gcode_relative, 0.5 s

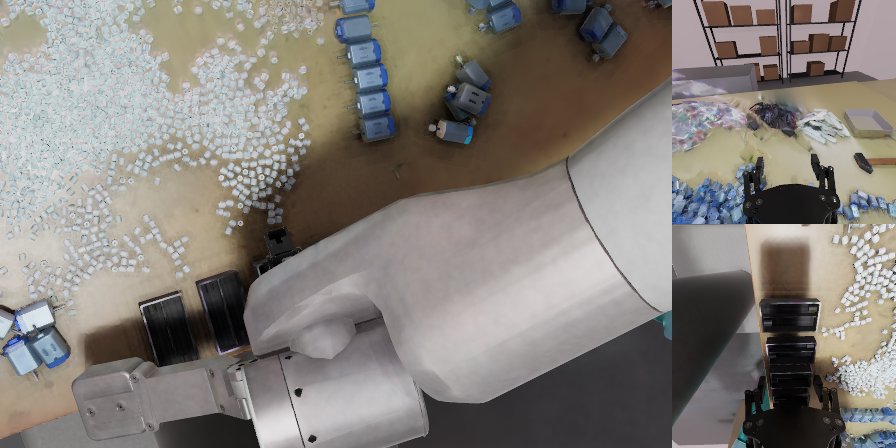R 188 -43 24, -1 -17 -98, 100 -2 0, 68. L 570 232 254, 96 -13 -26, -14 -99 -1, 70. Camera 346 94 694, -16 -26 -95, -27 -91 30

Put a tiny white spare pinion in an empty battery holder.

T1 G91 G1 X-2.2 Y-56.0 Z8.7 A7.1 B0.1 C0.3 S28.0
